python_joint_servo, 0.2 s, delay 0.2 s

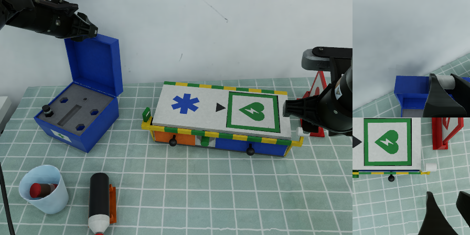R joints 24 87 -65 -14 56 34, 327 -200 166, 38 -7 -92, -18 -98 0, 33. L joints 2 122 -112 -31 44 40, 578 231 213, 68 -35 -64, -46 -89 0, 22. Camera 10 22 557, 66 3 -75, 0 -100 -4
right.servo_j([0.426, 1.527, -1.143, -0.237, 0.975, 0.597])
right.gripper.move(0.033)
left.servo_j([0.037, 2.132, -1.953, -0.539, 0.763, 0.705])
left.gripper.move(0.022)

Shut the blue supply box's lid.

right.gripper.move(0.034)
left.servo_j([0.090, 1.971, -1.763, -0.500, 0.842, 0.728])
left.gripper.move(0.000)
